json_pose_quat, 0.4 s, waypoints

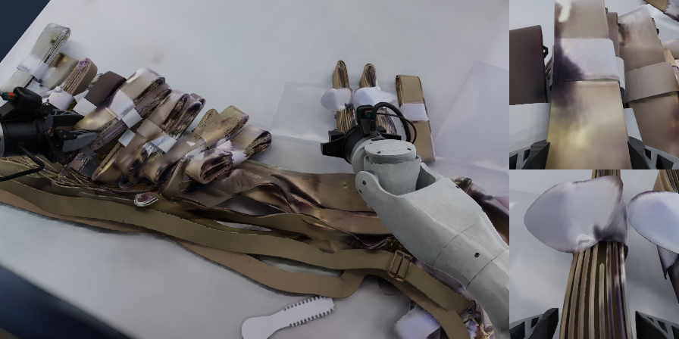R 584 -166 36, 64 17 -75, 26 -97 0, 46. L 482 320 130, 48 -62 -62, -63 -73 24, 40. Camera 154 -36 924, 35 5 -94, 14 -99 0
{"right": {"position": [0.584, -0.166, 0.036], "rotation": [0.046, -0.928, -0.123, -0.348], "gripper": 0.046}, "left": {"position": [0.482, 0.320, 0.130], "rotation": [0.252, 0.859, -0.264, 0.358], "gripper": 0.040}}

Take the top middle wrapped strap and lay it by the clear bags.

{"right": {"position": [0.560, -0.165, 0.123], "rotation": [0.046, -0.928, -0.124, -0.350], "gripper": 0.047}, "left": {"position": [0.482, 0.309, 0.194], "rotation": [0.252, 0.859, -0.265, 0.359], "gripper": 0.000}}
